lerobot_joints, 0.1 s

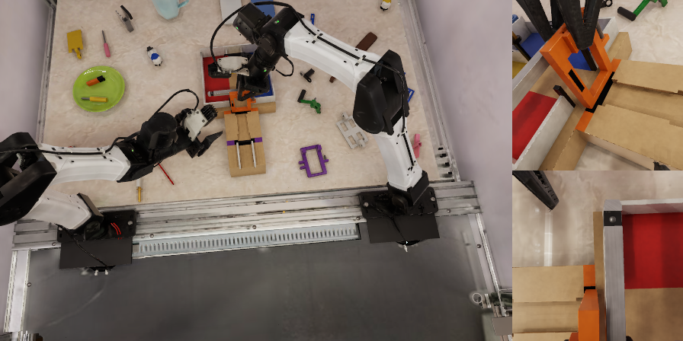R joints 44 129 117 -64 -27 -42, 306 -3 105, -16 48 -86, 99 3 -16, 29. L joints -54 88 27 33 -2 11, 234 82 78, 53 -70 -48, -84 -51 -18, 65. Camera -143 -11 912, 28 -2 -96, -8 -100 0
{"right_j1.pos": 43.9, "right_j2.pos": 129.3, "right_j3.pos": 117.2, "right_j4.pos": -63.7, "right_j5.pos": -26.8, "right_j6.pos": -42.5, "right_grip.pos": 30, "left_j1.pos": -54.2, "left_j2.pos": 87.8, "left_j3.pos": 26.6, "left_j4.pos": 32.7, "left_j5.pos": -1.7, "left_j6.pos": 11.5, "left_grip.pos": 69}

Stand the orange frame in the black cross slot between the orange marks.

{"right_j1.pos": 44.3, "right_j2.pos": 128.6, "right_j3.pos": 117.3, "right_j4.pos": -63.7, "right_j5.pos": -26.7, "right_j6.pos": -43.2, "right_grip.pos": 18, "left_j1.pos": -54.2, "left_j2.pos": 87.8, "left_j3.pos": 26.6, "left_j4.pos": 32.7, "left_j5.pos": -1.7, "left_j6.pos": 11.5, "left_grip.pos": 69}
